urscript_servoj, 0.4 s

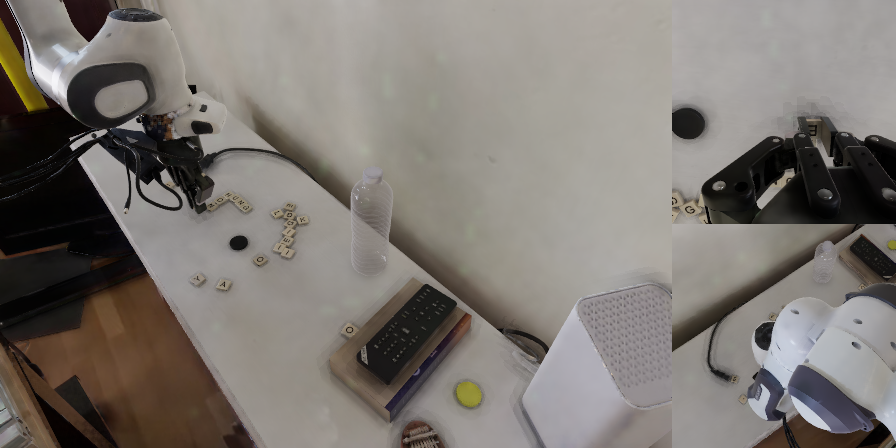R joints 6 38 -1 -140 6 179 0, 435 37 26, 0 0 -100, -1 100 0, 18. Camera 177 -588 575, 51 50 -70, 69 -73 -3
servoj([0.1116, 0.6641, -0.0108, -2.4478, 0.1110, 3.1177, -0.0012])
rq_move(204)

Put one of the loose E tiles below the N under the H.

servoj([0.1089, 0.7019, -0.0089, -2.4283, 0.1110, 3.1377, -0.0010])
rq_move(254)
